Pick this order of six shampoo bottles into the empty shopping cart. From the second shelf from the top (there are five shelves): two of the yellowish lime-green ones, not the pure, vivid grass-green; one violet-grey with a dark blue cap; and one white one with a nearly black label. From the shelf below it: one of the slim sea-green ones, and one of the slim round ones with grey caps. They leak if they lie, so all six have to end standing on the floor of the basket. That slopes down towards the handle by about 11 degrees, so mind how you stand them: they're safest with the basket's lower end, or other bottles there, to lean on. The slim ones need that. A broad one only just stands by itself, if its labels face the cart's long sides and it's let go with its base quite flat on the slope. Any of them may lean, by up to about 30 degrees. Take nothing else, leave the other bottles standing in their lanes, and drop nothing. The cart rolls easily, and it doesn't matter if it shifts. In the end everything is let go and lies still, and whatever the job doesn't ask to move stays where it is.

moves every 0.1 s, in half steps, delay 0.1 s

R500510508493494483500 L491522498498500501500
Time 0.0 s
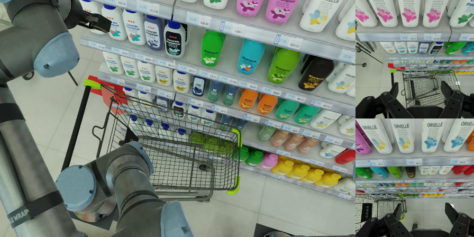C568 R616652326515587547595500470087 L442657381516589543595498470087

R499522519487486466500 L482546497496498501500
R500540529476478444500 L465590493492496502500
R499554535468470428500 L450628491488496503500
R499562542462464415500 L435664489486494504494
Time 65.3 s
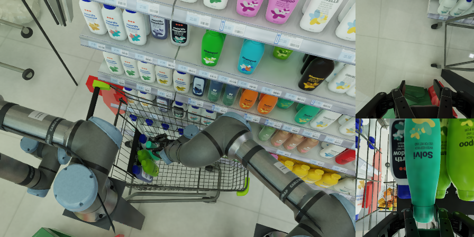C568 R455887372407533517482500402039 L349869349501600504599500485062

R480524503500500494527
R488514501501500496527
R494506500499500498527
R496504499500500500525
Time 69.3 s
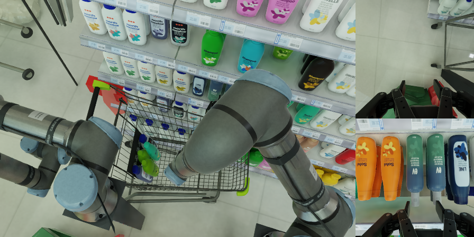C568 R549779390529521593404500530056 L349869349501600504599500485062

R505498505
hold
hold
hold
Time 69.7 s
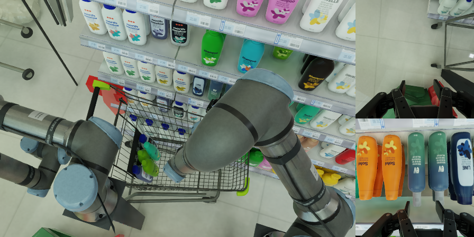C568 R550778391530521593405500531056 L349869349501600504599500485062

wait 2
R511500516506500498500
R523500531510500497500
R540500562515500494500
R552500585519502493500
R555498603517502493500
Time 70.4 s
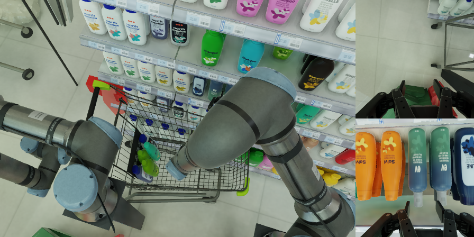C568 R553778396531517594405500531056 L349869349501600504599500485062

R552498614514500496500
R543496602508500498500
R534498586
R523498560502500499460
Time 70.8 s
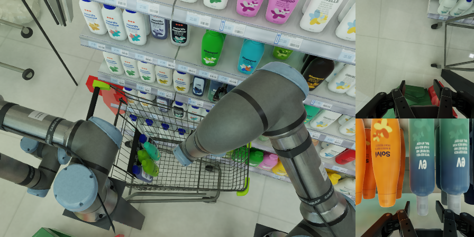C568 R559778408531511594405500531056 L349869349501600504599500485062

R513500538502500499460
R508500521502500499460
R503500510
R501500504500500500460
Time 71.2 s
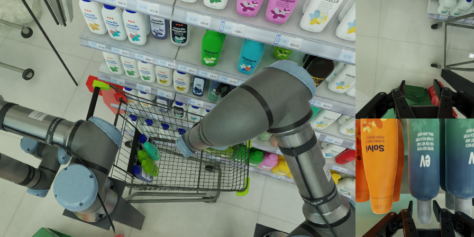C568 R561778413531511594405500531039 L349869349501600504599500485062

R499500502500500500461
R499498502500500500461
R498498501500500500462
hold
